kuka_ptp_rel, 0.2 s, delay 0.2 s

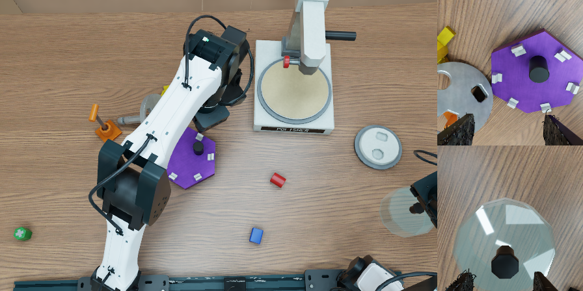R joints -39 71 50 -60 6 25, 160 -409 114, 7 -19 -98, -91 -42 2, 39. L joints -30 125 120 -91 -10 29, 358 79 144, 0 20 -98, -86 -51 -10, 47. Camera 26 45 903, 33 -1 -94, -3 -100 1

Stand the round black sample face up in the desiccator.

R: GRIP(39.5)
L: PTP_REL {A1 0.05, A2 -0.82, A3 -5.44, A4 4.00, A5 0.03, A6 0.92}
L: GRIP(47.8)
